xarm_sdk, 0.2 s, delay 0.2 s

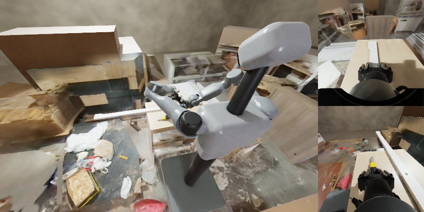R 403 207 21, 5 76 -65, 100 -6 0, 34. L 552 -42 15, 1 -71 -70, -100 -1 0, 44. Camera -317 438 867, 72 -15 -68, -20 -98 1
right.set_servo_cartesian([403.0, 206.7, 20.7, 179.6, -49.6, 86.7])
right.set_gripper_position(322)
left.set_servo_cartesian([552.4, -41.5, 15.2, 180.0, -45.3, -89.3])
left.set_gripper_position(418)

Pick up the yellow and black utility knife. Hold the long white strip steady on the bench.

right.set_servo_cartesian([397.7, 206.3, 18.6, 180.6, -49.5, 86.1])
right.set_gripper_position(0)
left.set_servo_cartesian([556.7, -38.5, 14.1, 180.6, -45.0, -89.3])
left.set_gripper_position(0)
